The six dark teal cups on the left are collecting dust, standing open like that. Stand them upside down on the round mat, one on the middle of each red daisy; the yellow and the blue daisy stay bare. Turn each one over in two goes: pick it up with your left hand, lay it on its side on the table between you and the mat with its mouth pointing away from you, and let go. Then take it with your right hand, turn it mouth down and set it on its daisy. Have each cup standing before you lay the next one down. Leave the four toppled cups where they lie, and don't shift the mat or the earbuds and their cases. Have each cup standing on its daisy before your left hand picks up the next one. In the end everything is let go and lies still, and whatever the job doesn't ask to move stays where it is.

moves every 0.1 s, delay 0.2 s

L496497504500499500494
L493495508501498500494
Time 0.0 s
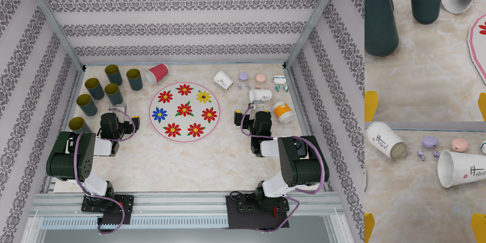C559 R573719390504541591600496497093 L430724391509550586600499490093

L487490515502496500500
L483485522503494501500
L480482527504492501500
L479483526503491501500
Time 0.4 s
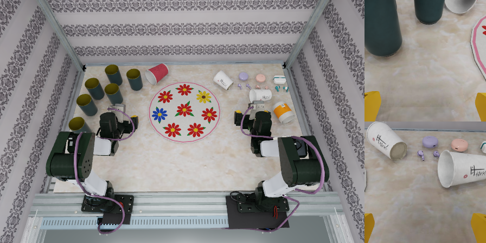C559 R573719390504541591600496497093 L428723392507550586600499492088

L476486524503490501500
L476486523503489501500
L481491517502492500500
L484491516502491500500
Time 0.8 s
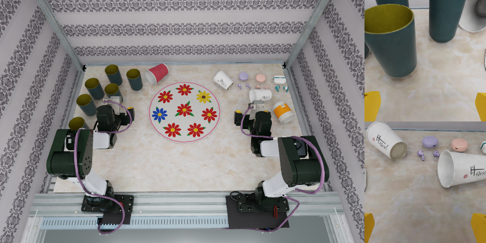C559 R573719390504541591600496497093 L423718400501546589600501499088

L484491515503491500500
L486492513502492500500
L487492512503491499500
L487491512504491499500
